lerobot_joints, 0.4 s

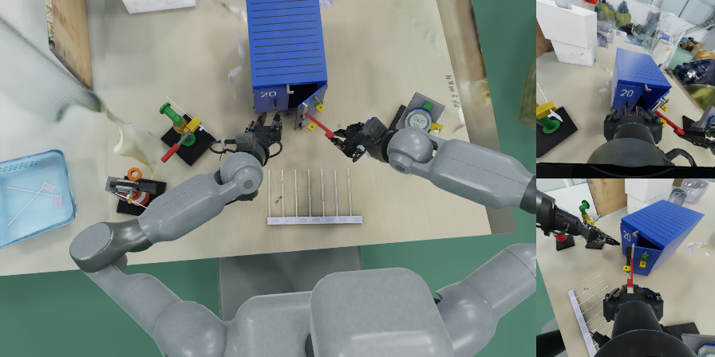R joints 46 31 -101 114 92 -28 4, 486 -116 149, 37 43 -82, 77 -64 0, 18. L joints 9 -46 43 -111 -103 14 -55, 556 43 166, 72 -28 -64, -12 -95 28, 33. Camera 109 85 1492, 20 -1 -98, -8 -100 0
{"right_j1.pos": 46.0, "right_j2.pos": 31.1, "right_j3.pos": -101.1, "right_j4.pos": 113.6, "right_j5.pos": 91.9, "right_j6.pos": -28.0, "right_j7.pos": 4.3, "right_grip.pos": 20, "left_j1.pos": 8.5, "left_j2.pos": -46.5, "left_j3.pos": 43.2, "left_j4.pos": -110.9, "left_j5.pos": -103.0, "left_j6.pos": 13.8, "left_j7.pos": -55.4, "left_grip.pos": 37}

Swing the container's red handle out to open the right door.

{"right_j1.pos": 53.8, "right_j2.pos": 33.5, "right_j3.pos": -110.1, "right_j4.pos": 101.5, "right_j5.pos": 73.7, "right_j6.pos": -23.3, "right_j7.pos": -26.1, "right_grip.pos": 12, "left_j1.pos": 7.7, "left_j2.pos": -51.7, "left_j3.pos": 42.6, "left_j4.pos": -108.8, "left_j5.pos": -104.8, "left_j6.pos": 16.8, "left_j7.pos": -64.5, "left_grip.pos": 36}
